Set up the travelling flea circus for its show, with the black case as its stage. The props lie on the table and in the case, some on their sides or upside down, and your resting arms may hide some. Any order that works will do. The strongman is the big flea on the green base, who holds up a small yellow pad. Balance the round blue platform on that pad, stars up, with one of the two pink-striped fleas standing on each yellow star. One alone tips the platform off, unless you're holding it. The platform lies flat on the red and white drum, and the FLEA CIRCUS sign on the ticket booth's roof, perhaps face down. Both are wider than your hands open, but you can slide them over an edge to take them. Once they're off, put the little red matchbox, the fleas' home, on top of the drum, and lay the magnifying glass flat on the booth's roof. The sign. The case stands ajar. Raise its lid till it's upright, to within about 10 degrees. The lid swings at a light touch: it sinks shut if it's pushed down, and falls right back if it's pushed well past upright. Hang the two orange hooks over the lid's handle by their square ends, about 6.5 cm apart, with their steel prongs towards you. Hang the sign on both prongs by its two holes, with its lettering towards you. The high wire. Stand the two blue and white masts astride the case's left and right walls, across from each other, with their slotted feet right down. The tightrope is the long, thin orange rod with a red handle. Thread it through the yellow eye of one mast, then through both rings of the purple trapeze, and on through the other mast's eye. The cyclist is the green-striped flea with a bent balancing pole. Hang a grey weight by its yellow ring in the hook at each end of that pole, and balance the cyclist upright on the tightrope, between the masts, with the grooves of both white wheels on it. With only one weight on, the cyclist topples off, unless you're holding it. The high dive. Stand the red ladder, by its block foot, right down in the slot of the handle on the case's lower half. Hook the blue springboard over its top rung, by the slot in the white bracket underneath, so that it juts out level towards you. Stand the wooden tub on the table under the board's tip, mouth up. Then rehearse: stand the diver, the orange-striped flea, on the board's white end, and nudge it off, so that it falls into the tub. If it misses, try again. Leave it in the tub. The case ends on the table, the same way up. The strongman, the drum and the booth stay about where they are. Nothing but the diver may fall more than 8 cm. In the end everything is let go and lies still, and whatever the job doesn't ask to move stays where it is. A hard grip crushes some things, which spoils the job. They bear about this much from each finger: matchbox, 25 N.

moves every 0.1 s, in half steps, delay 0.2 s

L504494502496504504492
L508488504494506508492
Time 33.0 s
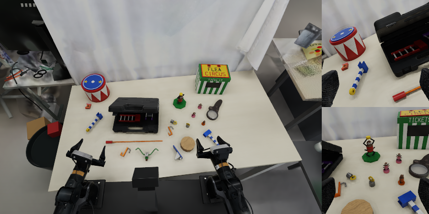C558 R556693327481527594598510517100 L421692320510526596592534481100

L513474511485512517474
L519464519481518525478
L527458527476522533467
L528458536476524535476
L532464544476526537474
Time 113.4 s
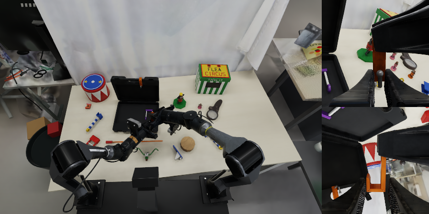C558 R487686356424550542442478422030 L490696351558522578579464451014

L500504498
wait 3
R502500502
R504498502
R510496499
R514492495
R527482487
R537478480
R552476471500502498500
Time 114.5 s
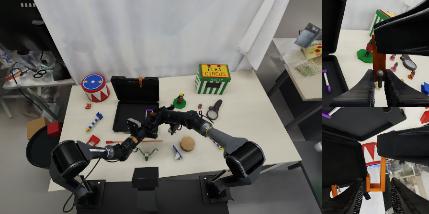C558 R488685356424550542442479421033 L490696351558522578579464451014

R562476465500500494500
R562484473511496487500 L489498513502496504490
R559496483517492481500 L478494529504490506490
R549508491521490477500 L463488550505484510490
R540512496523490475500 L454478568507480512490
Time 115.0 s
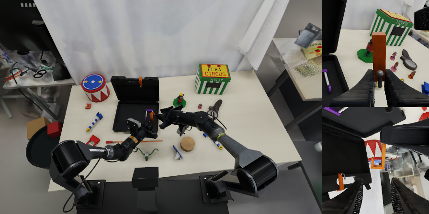C558 R498678352425550544442485420033 L489696352558523578580465451014

R532514498523490475500 L452472576509478513490
R532514498523490477500 L450468575509476513490
R532514500523490477500 L450466575511476513490
R534512502523490477500 L448468577511476513490
R526510501515494483500 L461474558507482510490
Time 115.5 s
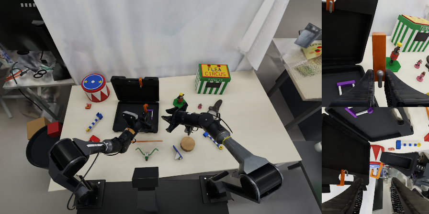C558 R505679351430554546449506414033 L480694364544525586589474462014

R526510501515494483500 L463480558507482510490
R528512500517492481500 L459484562505482512490
R532512500521490477500 L450480573507478514490
R524510499515494481500 L463484556505484510490
R524510499515494481500 L463482556505482512490
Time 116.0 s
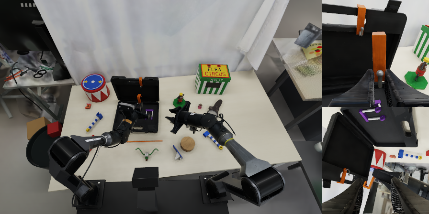C558 R510680352433556549456523413033 L471690377530523593595484473014

R528512500517492481500 L459482562507480512490
R532512500519490477500 L450478573507478514490
R526510499515492483500 L459484556505482510490
R530510500517490477500 L459482556505484510490
R536512498521488473500 L457480562507482512490
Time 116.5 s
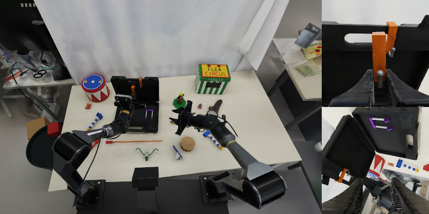C558 R514681352437559551466538414033 L462686389515521597599493486014

R532512498517490475500 L465482554505484510490
R536514498520488471500 L476488537504488508490
R540514498524486467500 L485492521502494504490
R548514499526482461500 L491494514
R550514499528482459500 L495494510
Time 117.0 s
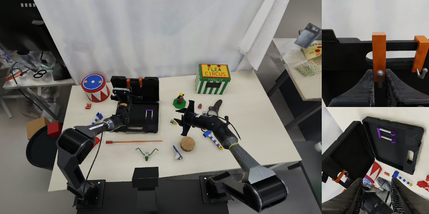C558 R520682352443562554480554418033 L456684398504518598600500496014

R550514499528482457500 L500494508
R550514497526482457500 L500494508
R552512499526482457500 L500494508
R552510501526482455500 L500496506
R552512499524480455500 L500496504
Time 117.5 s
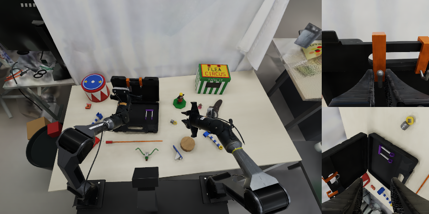C558 R529684352452565559507570429033 L455684399504518598600500496014

R552510499524480455500 L498498504
R554510497522480455500
R552510497521482453500
R552510495521482453500
R552510495519480453500
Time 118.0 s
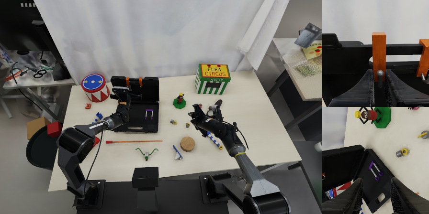C558 R538685352463568564538573444033 L455684400503518598600500497014

R552508495519480453500
R552506495519480453500
R550506493517480451500
R550506493515480451500
R552504493515480451500
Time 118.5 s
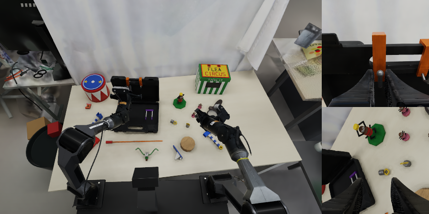C558 R548686351475569568566563460033 L455684400503518598600500497014

R552504493513480451500
R551504491511480450500
R551504491511480450500
R549504489509482450500
R545504488506484454500
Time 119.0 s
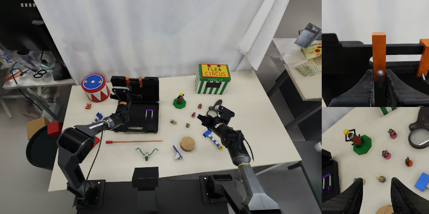C558 R558686349488569571588540475033 L455684400503518598600500497014

R534502492506488464500
R530502494504488470500
R526502493503490474500
R524500493503492476500
R522502493503492478500
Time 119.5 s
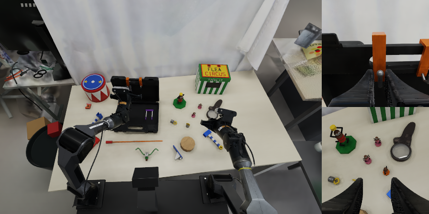C558 R565686347498569573598517486033 L455684400503518598600500497014

R518502495503494482500
R516502495503494482500
R516502495503494482500
R514502497503496486500
R508502498502496492500
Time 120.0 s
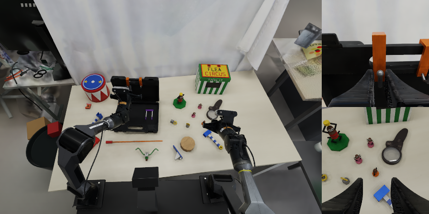C558 R568686346503568573599505491033 L455684400503518598600500497014

R506500500
hold
hold
hold
hold
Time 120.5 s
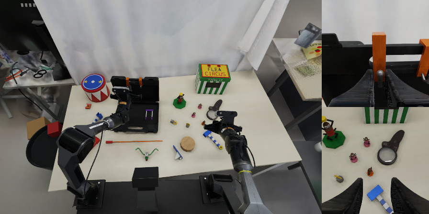C558 R570686346505568573600499493033 L455684400503518598600500497014

hold
R500498504
hold
hold
hold
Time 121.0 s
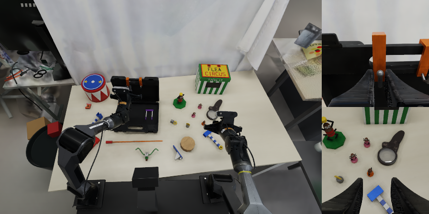C558 R570686346505567574600500493033 L455684400503518598600500497014

hold
L502500506
L501500512502500500490
L501500512
L499502512
L499500514
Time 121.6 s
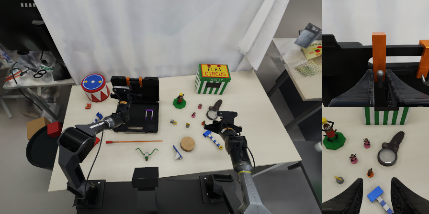C558 R570686346505567574600500493033 L455684401504518598600500496014

L501500516502500500490
L501500518
L499500514
L499500514
L499500516
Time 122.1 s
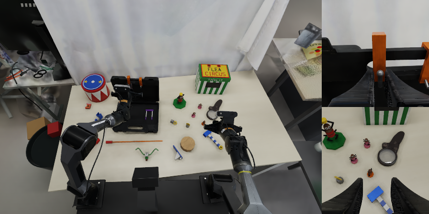C558 R570686346505567574600500493033 L456684404504517599600501496014

L499500512
L500504506
L500506502
L500510500
L500514500
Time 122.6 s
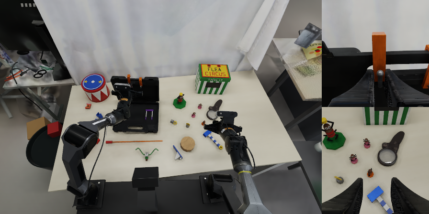C558 R570686346505567574600500493033 L456684406504517599600501496014

L500514498
L500516496
L498518496
L498518494
L498516494
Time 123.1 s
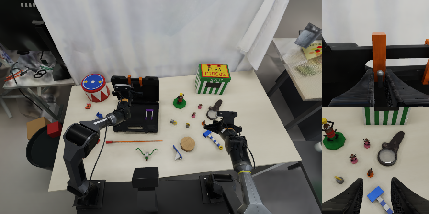C558 R570686346505567574600500493033 L456686407504517599600501496014

L500512494
L500508494
L500508494
L498508494
L498508496
L498506496
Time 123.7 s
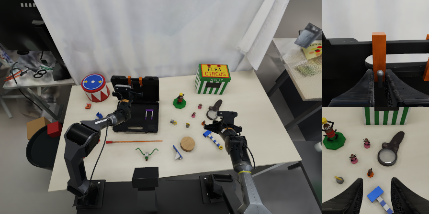C558 R570686346505567574600500493033 L456688406504517599600501496014

hold
hold
hold
hold
L500498500502500500514
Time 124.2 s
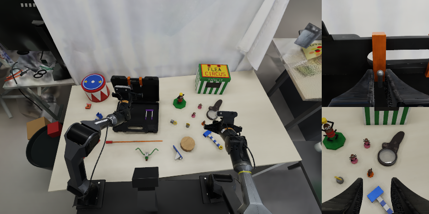C558 R570686346505567574600500493033 L455688406503517599600501497014

hold
L502500500500500500496
L502502500500500502490
hold
hold
hold
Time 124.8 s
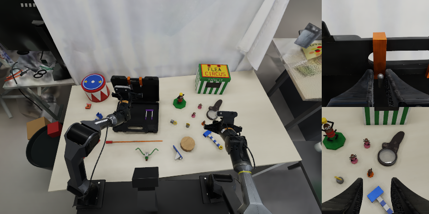C558 R570686346505567574600500493033 L455688406503516599600501497015

hold
L500498500500500500510
L500498500500500500510
L500498500500500500505
hold
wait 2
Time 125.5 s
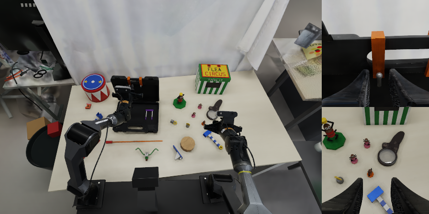C558 R570686346505567574600500493033 L455689406503516599600501497025

L500498498
L498498496
L499496480
L498496470
L498492470
L497486474
L497484476
L497486478
L497486478
